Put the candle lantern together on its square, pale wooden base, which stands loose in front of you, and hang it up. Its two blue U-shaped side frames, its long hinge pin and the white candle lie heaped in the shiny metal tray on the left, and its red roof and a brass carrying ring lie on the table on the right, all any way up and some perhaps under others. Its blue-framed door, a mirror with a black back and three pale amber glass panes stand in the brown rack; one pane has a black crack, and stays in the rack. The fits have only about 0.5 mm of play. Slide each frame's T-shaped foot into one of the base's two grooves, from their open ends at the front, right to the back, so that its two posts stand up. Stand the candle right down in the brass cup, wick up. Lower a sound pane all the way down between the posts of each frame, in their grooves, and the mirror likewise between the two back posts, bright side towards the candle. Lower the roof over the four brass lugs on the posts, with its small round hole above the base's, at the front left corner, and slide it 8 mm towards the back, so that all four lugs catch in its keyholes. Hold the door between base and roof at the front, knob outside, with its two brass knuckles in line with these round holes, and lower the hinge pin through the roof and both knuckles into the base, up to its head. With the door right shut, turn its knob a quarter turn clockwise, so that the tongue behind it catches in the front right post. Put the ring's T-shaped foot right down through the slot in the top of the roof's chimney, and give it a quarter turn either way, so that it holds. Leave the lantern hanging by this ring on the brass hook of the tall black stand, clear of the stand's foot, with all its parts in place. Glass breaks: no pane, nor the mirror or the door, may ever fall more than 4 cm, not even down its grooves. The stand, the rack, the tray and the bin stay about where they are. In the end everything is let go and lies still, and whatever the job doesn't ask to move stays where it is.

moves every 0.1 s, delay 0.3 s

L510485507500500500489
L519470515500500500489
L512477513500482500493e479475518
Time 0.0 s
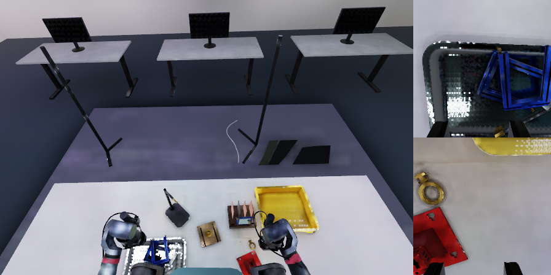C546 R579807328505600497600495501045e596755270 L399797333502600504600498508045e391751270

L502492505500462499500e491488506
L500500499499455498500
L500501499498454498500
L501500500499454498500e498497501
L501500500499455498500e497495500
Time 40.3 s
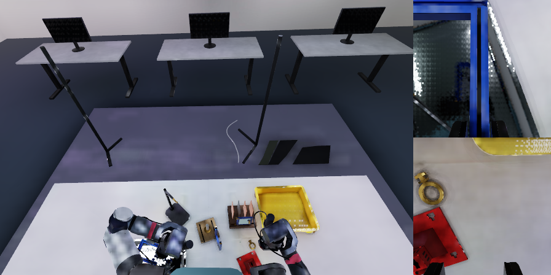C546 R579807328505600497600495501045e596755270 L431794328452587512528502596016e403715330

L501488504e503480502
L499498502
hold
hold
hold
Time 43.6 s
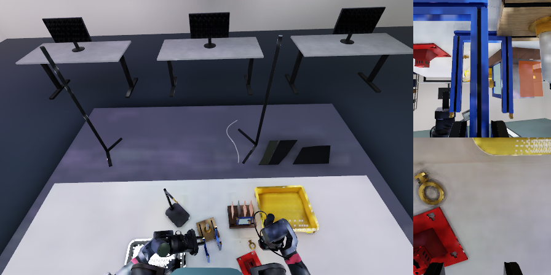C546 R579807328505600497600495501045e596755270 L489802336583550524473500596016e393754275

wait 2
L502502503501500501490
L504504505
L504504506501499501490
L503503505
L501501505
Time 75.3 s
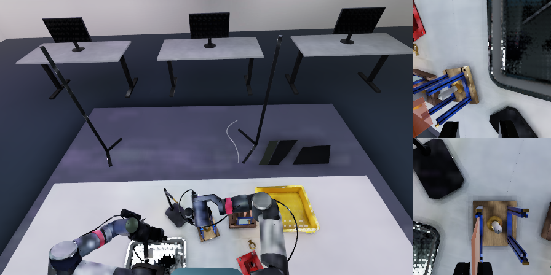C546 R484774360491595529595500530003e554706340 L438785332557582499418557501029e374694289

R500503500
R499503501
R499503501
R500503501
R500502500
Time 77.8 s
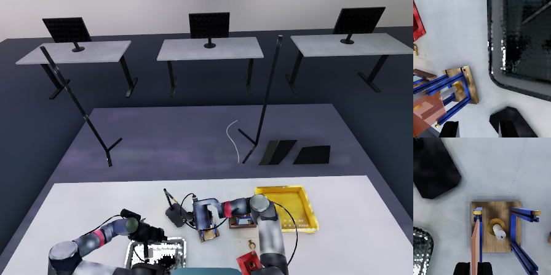C546 R484785360491595529595500531003e553711340 L438785332557582499418557501029e374694289

R500510500
R500510500
R500510500
R500510500
R500510500
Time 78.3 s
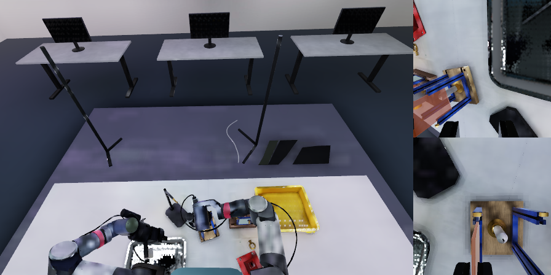C546 R484790360492596528595499531003e552714340 L438785332557582499418557501029e374694289

R500510500
R500509500
R500509500
R500510500
R500510500
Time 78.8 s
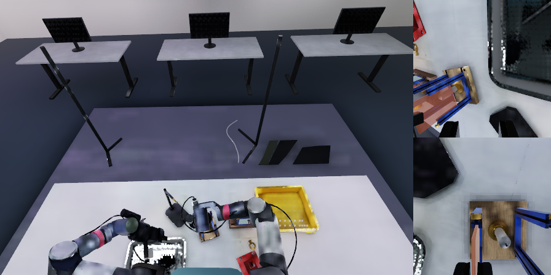C546 R484795360492596528595499531003e551717339 L438785332557582499418557501029e374694289

R500506500
R500505500
R500506500
R500506500
R500505500
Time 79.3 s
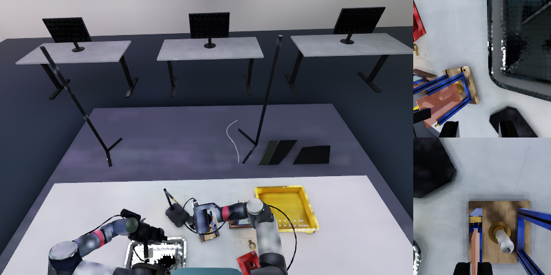C546 R484799360492596528595499531003e551719338 L438785332557582499418557501029e374694289

R500505500
R500505500
R500505500
R500504500
R500504500
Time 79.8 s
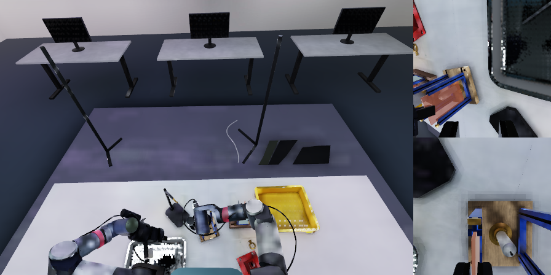C546 R484801360492596528595499531003e550720338 L438785332557582499418557501029e374694289

R500503500
R500503500
R500503500
R500503500
hold
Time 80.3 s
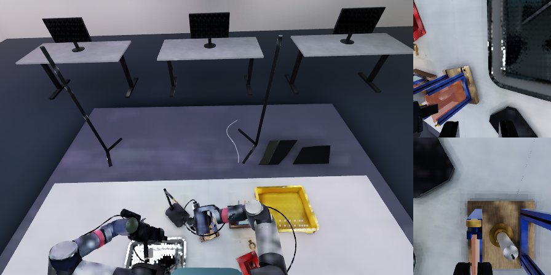C546 R484803360492596528595499531003e550722338 L438785332557582499418557501029e374694289

R500502500
R500502500
R500503500
R500503500
R500503500
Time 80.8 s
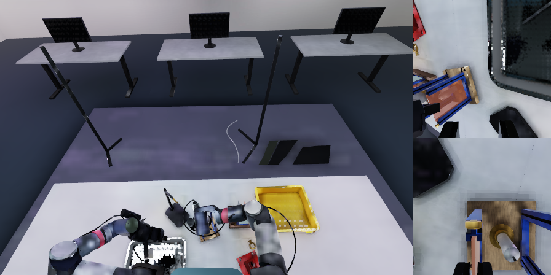C546 R484804360492596528595499531003e550722338 L438785332557582499418557501029e374694289

R500502500
R500502500
R500502500
R500502500
R500502500
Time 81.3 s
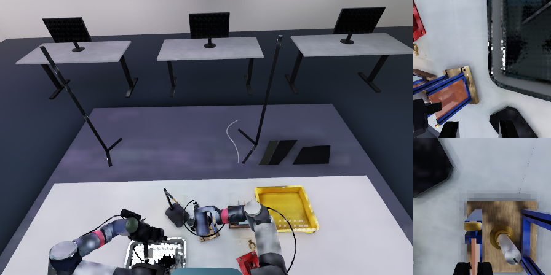C546 R484806360492596528595499531003e550723337 L438785332557582499418557501029e374694289

R500500500
hold
hold
hold
R500500500500500500518
R500500500500500500518
R500500500500500500514
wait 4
R501481500
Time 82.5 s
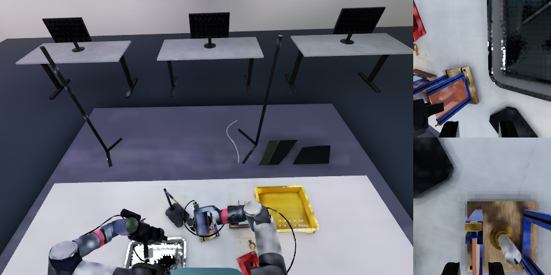C546 R484806360492595528595499531020e550722338 L438785332557582499418557501029e374694289

R502462500
R510454506
R520458508
R527461510
R527460510
R528461510501500500505
R527461509501500500505
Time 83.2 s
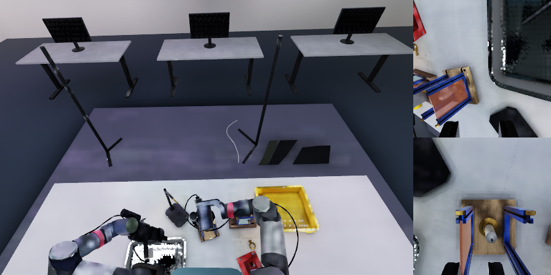C546 R488791361492596528595499531020e556714339 L438785332557582499418557501029e374694289

R516476506
R505491503
hold
hold
hold
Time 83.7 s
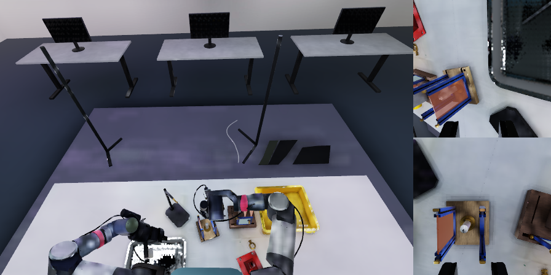C546 R501773365492595529595499531024e570703338 L438785332557582499418557501029e374694289

R509505506499502501500e509502498
R537521524498507503500e530507491
R578539541497513504500e554512479
R617551545498518501500e567511467
R636551535501518498500e564506460
R630541519502515496500e552501460
R591525506502510496500e533498472
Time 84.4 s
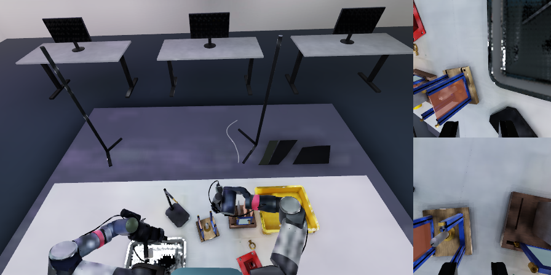C546 R522783376490596528598504520024e583705333 L438785332557582499418557501029e374694289

R539509500501504498500e513499488
R507502500
hold
hold
hold
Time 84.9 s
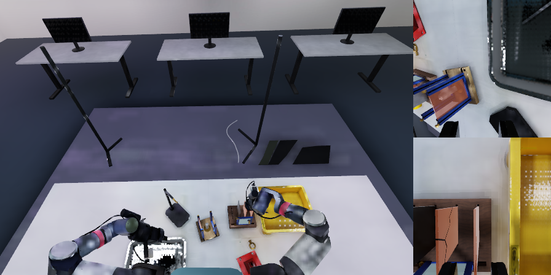C546 R565797382500595531600499503024e602706319 L438785332557582499418557501029e374694289

hold
R499505502
R499511504
R499514505
R500515504
R500515504
R500515504
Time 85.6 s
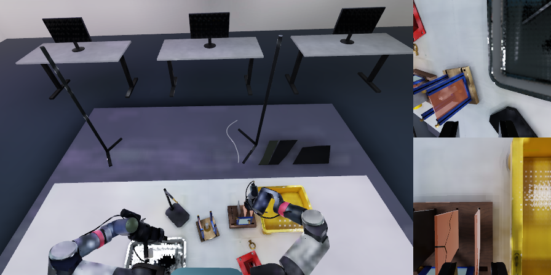C546 R565800384499595531600500503024e601708320 L438785332557582499418557501029e374694289

R500513503
R501509502
R501506501
R500505501
R500505500
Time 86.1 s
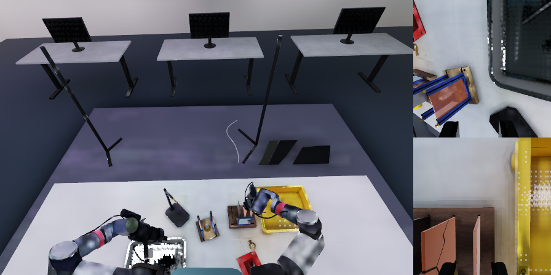C546 R565806386499595531600500503024e598712322 L438785332557582499418557501029e374694289

R501503500499499500475
R501502499499500500475
R500501500500500500488
hold
hold
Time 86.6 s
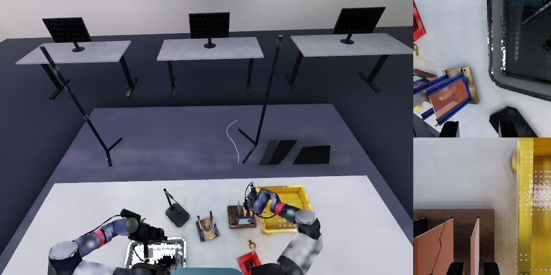C546 R565808387499595531600500504008e598713322 L438785332557582499418557501029e374694289

hold
R500490499
R500479499
R500460501
R500449502
R499443504
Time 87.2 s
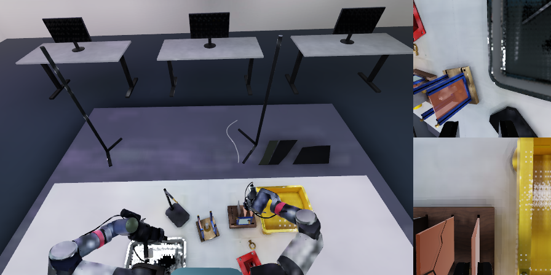C546 R565806386499595530600500504003e598712322 L438785332557582499418557501029e374694289

R500444503
R499444503
R499444503
R499465502
R500487502
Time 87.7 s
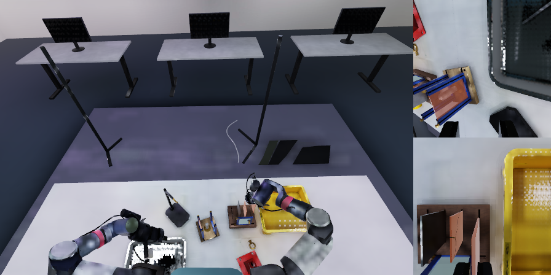C546 R565782386499595530600500504003e602700319 L438785332557582499418557501029e374694289

hold
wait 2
R491501499e497501504
R464504496499496501498e487504514
R429506489498491502498e473506526
R406505480499489502498e460506534
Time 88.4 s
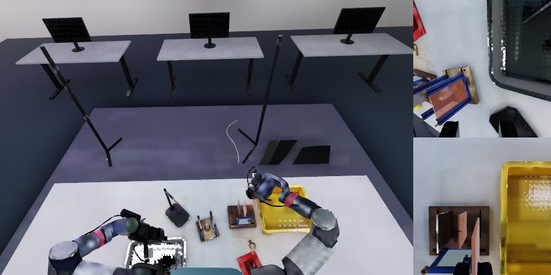C546 R565770387499595531600500503003e602695318 L438785332557582499418557501029e374694289

R398503471500487500498e450505535
R402502463501486499498e445502532
R415500461502487499498e447500525
R437500465502489499498e456498517
R462499477502493499498e472498509
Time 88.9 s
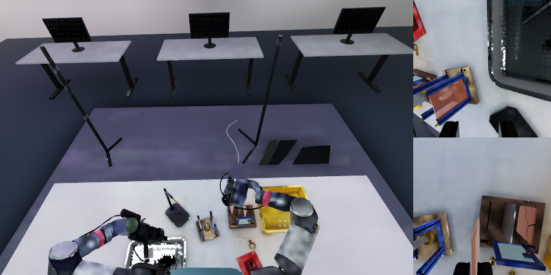C546 R525773378493596528598502518003e587697330 L438785332557582499418557501029e374694289

R486499491501497499498e488499503
R497499498
hold
hold
hold
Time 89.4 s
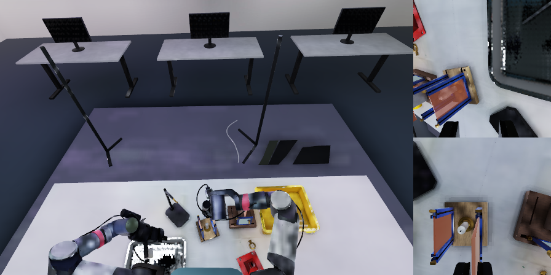C546 R503773366491595529595500530003e571697338 L438785332557582499418557501029e374694289

R499501500
R499502500
R500503500
R500503500
R500503500
R499503500
R499503500
R499503500
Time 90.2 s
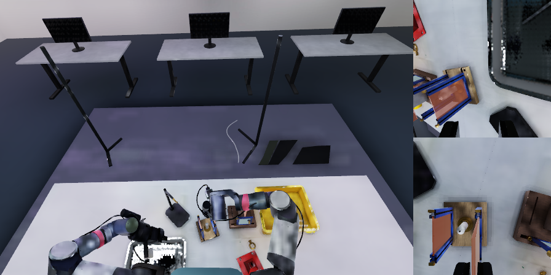C546 R503774366491595530595499531003e570697338 L438785332557582499418557501029e374694289

R500503501
R500503501
R500503501
R499503500
R499502500
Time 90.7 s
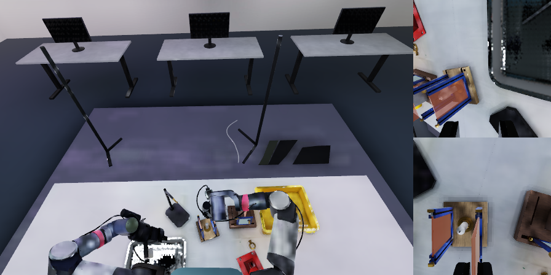C546 R503775366491595530595499531003e570698338 L438785332557582499418557501029e374694289

hold
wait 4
R500502500
R500504500
R500506500
R500507500
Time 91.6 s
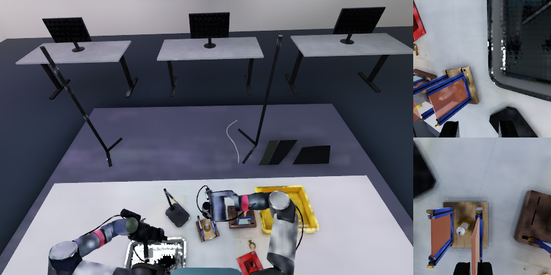C546 R503776366491595530595500531003e570699338 L438785332557582499418557501029e374694289

R500508500
R500509500
R500510500
R501510500
R501510500
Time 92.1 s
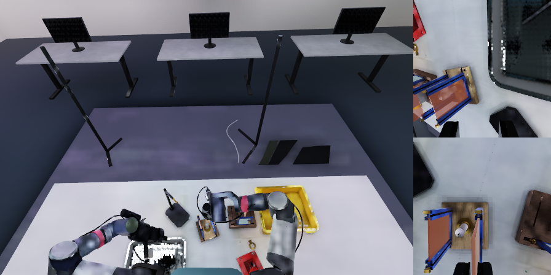C546 R503779366491595530595500531003e570700338 L438785332557582499418557501029e374694289

R500510500499501500498
R500509500
R500509500
R500510500
R500510500
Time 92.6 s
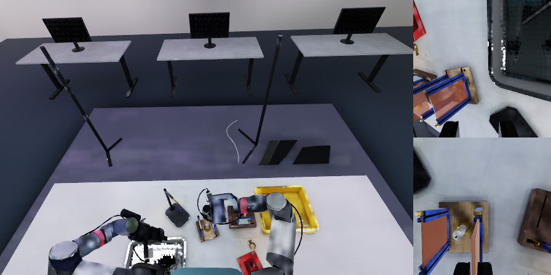C546 R503784366491595529595500530003e569703338 L438785332557582499418557501029e374694289

R500509500
R500509500
R500510500
R500510500
R500510500
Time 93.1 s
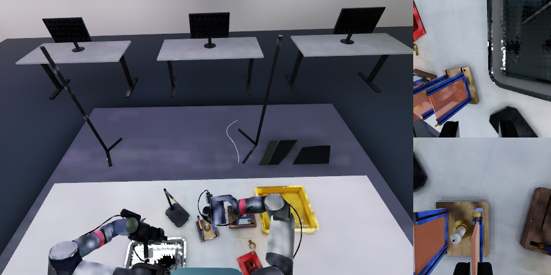C546 R503789366491595529595500530003e568706338 L438785332557582499418557501029e374694289

R500509500
R500509500
R500510500
R500510500
R500509500
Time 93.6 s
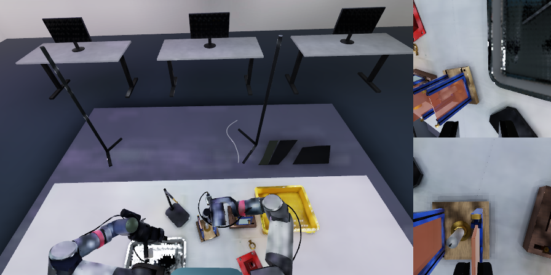C546 R503794366491595529595500530003e568709338 L438785332557582499418557501029e374694289

R500505500
R500505500
R500506500
R500506500
R500505500
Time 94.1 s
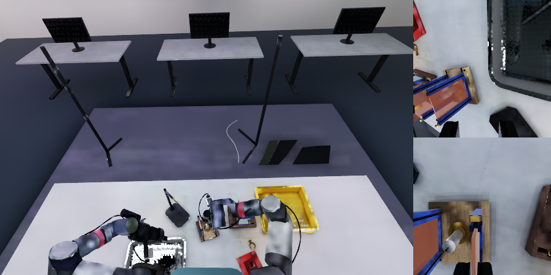C546 R503798366491595529595500530003e567711338 L438785332557582499418557501029e374694289

R500505500
R500505500
R500505500
R500504500
R500504500
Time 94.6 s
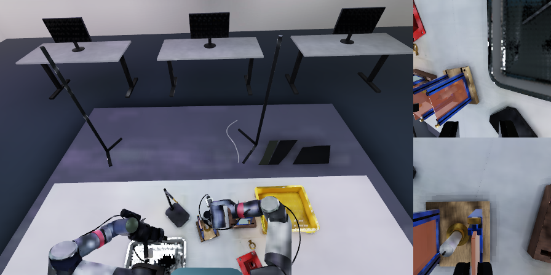C546 R503801366491595529595500530003e566713338 L438785332557582499418557501029e374694289

R500503500
R500503500
R499503500
R500503500
hold
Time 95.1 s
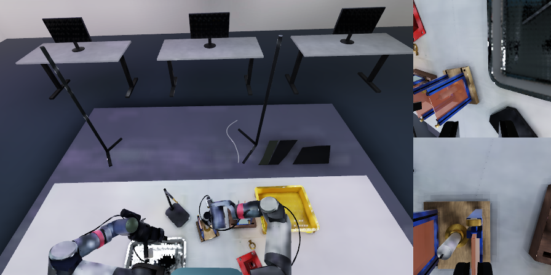C546 R503803366491595529595500530003e566714338 L438785332557582499418557501029e374694289

R500502500
R500502501
R500502500
R499502500
R499503500
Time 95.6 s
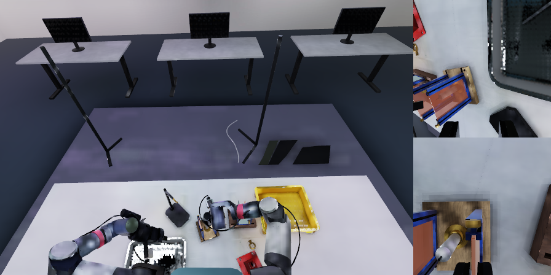C546 R503804366491595529595500530003e566715338 L438785332557582499418557501029e374694289

R500503500
R500502500
R500502500
hold
hold
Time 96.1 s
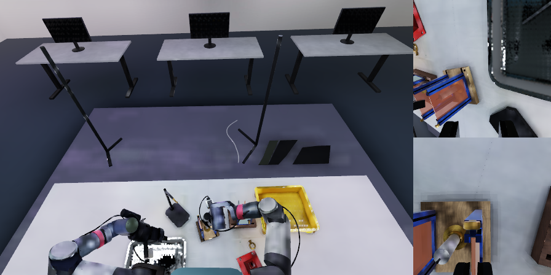C546 R503805366491595529595500530003e566716338 L438785332557582499418557501029e374694289

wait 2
R500500500500500500518
R500500500500500500518
R501481500500500500514
R502462501
R510453508501500500505
R520457511501500500505
